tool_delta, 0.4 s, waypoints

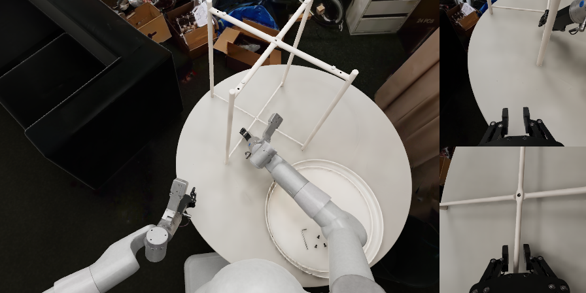R 114 1080 525, -13 71 69, 76 52 -39, 22. L -110 980 249, 26 58 77, 95 0 -32, 22. Camera 1113, 0 92 39, 100 0 0

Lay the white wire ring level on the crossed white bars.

R496514445502499490501 L500500500500500500501
